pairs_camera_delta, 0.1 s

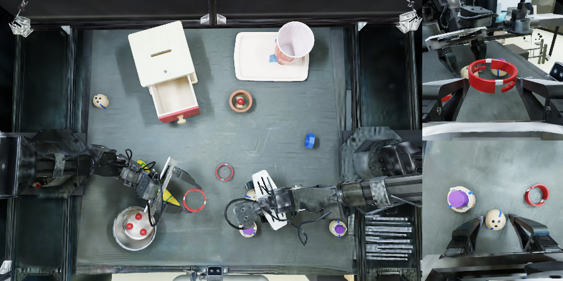R 120 170 817, -35 21 91, -36 -93 7, 61. L -45 154 737, 90 42 9, -42 91 -7, 56. Camera 849, -1 -8 -100

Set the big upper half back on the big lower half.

R: position x=+6 y=+1 z=+4 rotation rx=+0.2 ry=+0.6 rz=-0.1 grip=+1 | L: position x=+0 y=+0 z=+0 grip=-40
